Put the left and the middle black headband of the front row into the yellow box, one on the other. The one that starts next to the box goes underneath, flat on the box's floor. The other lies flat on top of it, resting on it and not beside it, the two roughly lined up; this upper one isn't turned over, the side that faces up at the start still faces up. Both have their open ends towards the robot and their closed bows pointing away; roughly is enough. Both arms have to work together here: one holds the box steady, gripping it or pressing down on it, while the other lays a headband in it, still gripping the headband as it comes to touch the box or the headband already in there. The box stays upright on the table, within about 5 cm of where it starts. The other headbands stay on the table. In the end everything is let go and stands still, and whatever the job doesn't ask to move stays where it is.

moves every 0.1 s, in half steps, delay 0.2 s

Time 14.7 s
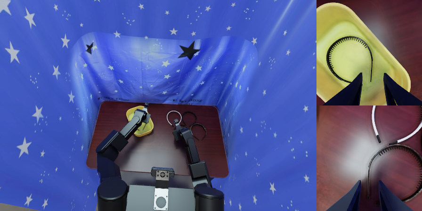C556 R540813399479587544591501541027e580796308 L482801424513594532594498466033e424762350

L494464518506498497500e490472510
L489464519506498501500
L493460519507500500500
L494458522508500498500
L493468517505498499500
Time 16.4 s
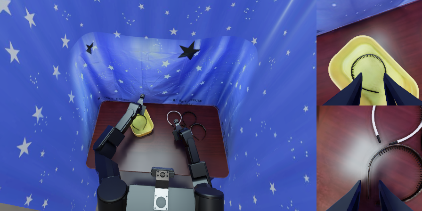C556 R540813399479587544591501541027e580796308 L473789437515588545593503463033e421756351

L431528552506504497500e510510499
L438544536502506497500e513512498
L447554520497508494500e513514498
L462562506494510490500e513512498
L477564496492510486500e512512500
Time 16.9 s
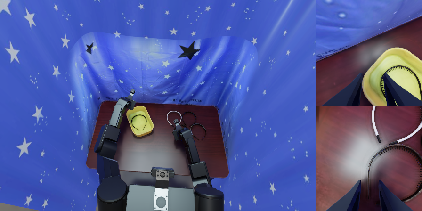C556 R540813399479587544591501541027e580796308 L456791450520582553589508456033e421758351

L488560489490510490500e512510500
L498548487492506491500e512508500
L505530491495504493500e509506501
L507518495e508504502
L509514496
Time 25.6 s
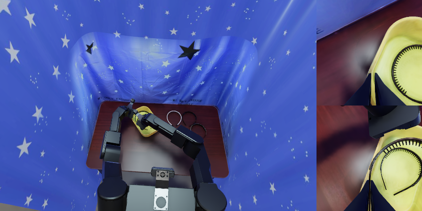C556 R472796410456586527559505580002e560747356 L458811444532582548585498447005e426768346

R492502507e482488503
R489506498
R487504495
R485502494
R485502494
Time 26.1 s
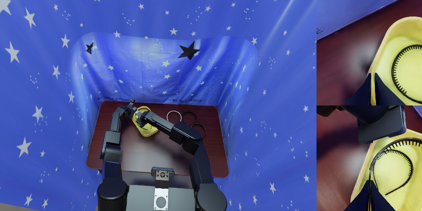C556 R472795414461587529560500580002e556739358 L458811444532582548585498447005e426768346

R489502496
R495504497
hold
hold
hold
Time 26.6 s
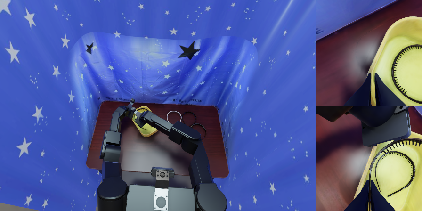C556 R471795413461587529560500580002e555739358 L458811444532582548585498447005e426768346

R512508503500488500498
R525514505500476500498
R540528514499476497498
R557540529500480496498
R554554531502494497498
R541558528503506495498
R525556510
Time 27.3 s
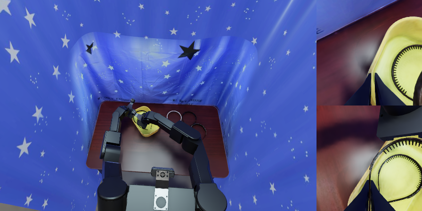C556 R472801412454587519540502591002e554739358 L458811444532582548585498447005e426768346

R516544500
R502532497
R497524498
R499528497
R503530495
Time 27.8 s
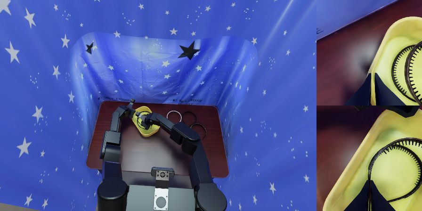C556 R477810416456587521543500590002e553742358 L458811444532582548585498447005e426768346

R505526499
R501520498
R501520498
R500522496
R502520497
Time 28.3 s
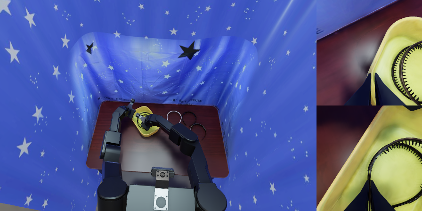C556 R477814416456587521543500590002e551743357 L458811444532582548585498447005e426768346

R502512497
R501506498
R499506497
R499504497
R500504496
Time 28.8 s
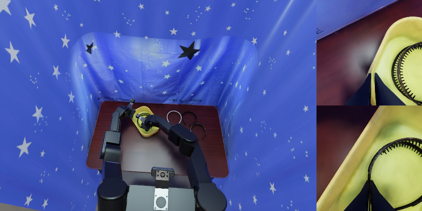C556 R477817416456587521543500590002e550744357 L458811444532582548585498447005e426768346

R500504496
R499504497
hold
hold
hold
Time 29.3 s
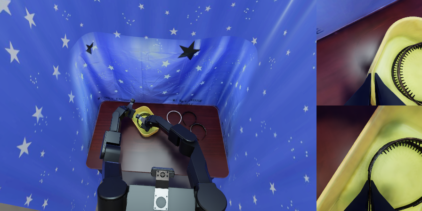C556 R477817415456587521543500590002e549744357 L458811444532582548585498447005e426768346

R499506497494498499498
R498512496490498497498
R500512504492504498498
R504512505497504498498
R509516505
R508520502
R502514501
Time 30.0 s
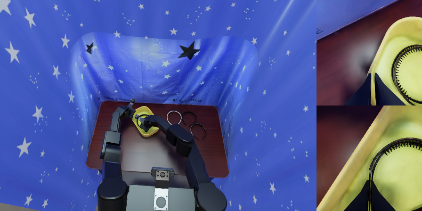C556 R476819415457589517542503591002e545744356 L458811444532582548585498447005e426768346

R504510500
R505510499
R508510498
R508510498
R508508498
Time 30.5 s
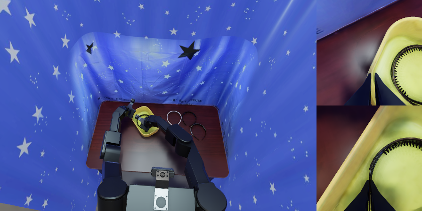C556 R476820415457589517542503591002e543744356 L458811444532582548585498447005e426768346

R506508497
R505508499
R504508498
R505506499
R504506500
R501504498
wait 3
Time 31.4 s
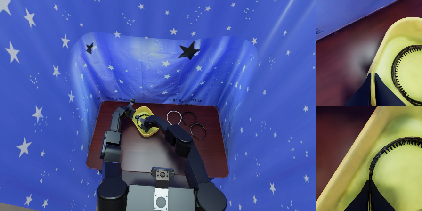C556 R476821415457589517542504591002e543745356 L459811444532582548585498447005e426768346

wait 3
R502496501
R502492501
R497490498499498502514
R496488500499498502510
R496478502501500503507
R495466504
R498440503 L498500499500500500522
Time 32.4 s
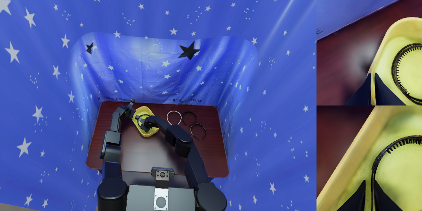C556 R477822414459590516542504591012e544745356 L459811444532582548584498446005e426769346

R500418507 L498500499500500500522
R505398507507496511500 L498488503502500501514
R511386509510496515500 L497466512
R516398505508496514500 L498460515507500500500
R537404496512496519528 L498436515508500498515
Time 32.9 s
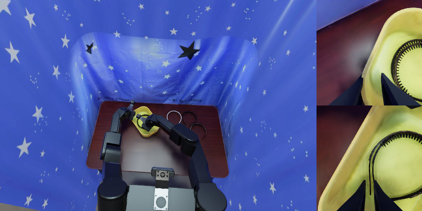C556 R480814413459590515543505590012e555743357 L458815442532583545585496447025e426770345

R553400489516498525528 L496412514511500497515
R557418489512496523516 L494404515516500496509
R539442492509496517500 L491416511519500495500
R509456492506496513500 L483436506516498496500
R496456486506496513500 L479448504514498496500
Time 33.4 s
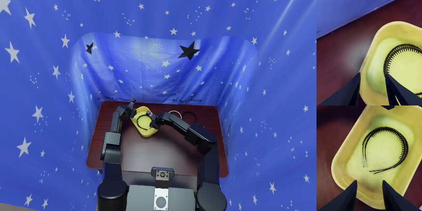C556 R495800412450584521544504590039e578741355 L461806442534582546584495446039e426770344

R505464491506498510500 L483446506513500498500
R515468497505498507500 L486444508513500498500
R512468503505500507500 L485446510513498498500
R508466502505500507500 L483452509511498497500
R505466499504498509500 L484454507511498497500
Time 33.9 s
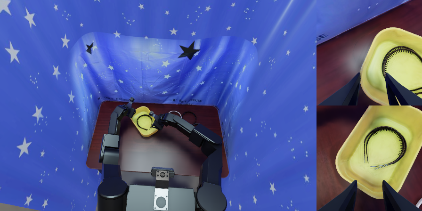C556 R498798409446582522543504590039e584741353 L460801440536579549584496446039e424772342

R507468500504498509500 L484456507512498500500
R503470502505498507500 L486460508510500499500
R497472501504498505500 L488464509509500501500
R493472500504498505500 L484466512507498500500
R492472502504498505500 L485468510508498502500
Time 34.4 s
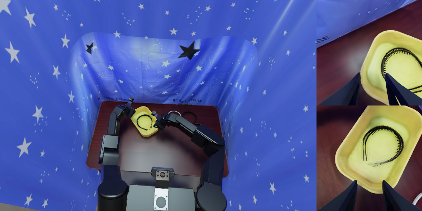C556 R501797409445580522543504590039e587741352 L459799440537578551584495446039e423773340

R494472503504498505500 L484466512508498502500
R494472503504498505500 L485466510508498502500
R495476504 L488472509506498501500
R500482504 L495478509
R501486505 L499488506
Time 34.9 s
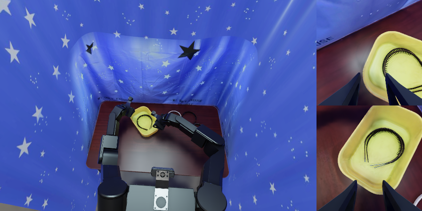C556 R500796409443579522542504591039e587741352 L458797440537577552584497446039e422773340

R501488505 L500490504
R499496502 L500490504
L500490504
L500492504
L501494503
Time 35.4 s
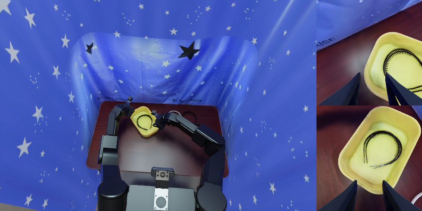C556 R500794409443579523542503591039e588741352 L458796440537577553584497446039e422773340

hold
hold
hold
hold
hold
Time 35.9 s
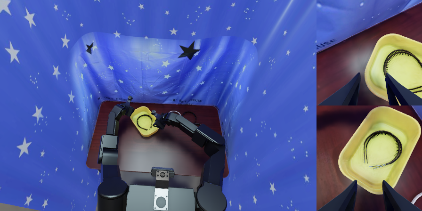C556 R500793409443579523542503591039e588741352 L458795441536576554584497446039e422773340

hold
hold
hold
hold
hold
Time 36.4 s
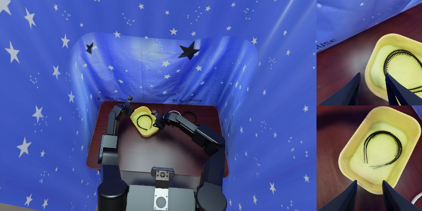C556 R500793409443579523542503591039e588741352 L457795441536576554584497446039e422773340

hold
hold
hold
hold
hold
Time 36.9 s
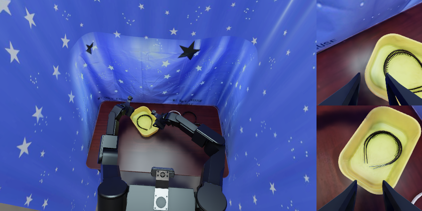C556 R500793409443579523542503591039e588741352 L457795441536576554584497446039e422773340

done
